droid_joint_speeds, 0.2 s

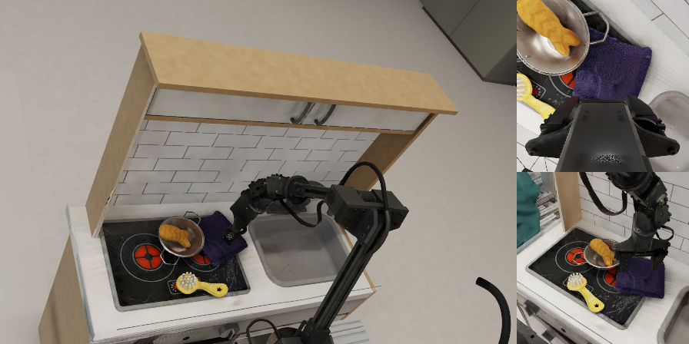R joints -8 15 32 7 38 -52, 293 -31 128, 9 4 -100, 62 -78 2, 53. Camera -204 498 912, 54 -53 -65, -33 -84 42

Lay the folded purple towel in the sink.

[-0.14, 0.22, -0.23, 0.10, -0.02, 0.13, 0.01]
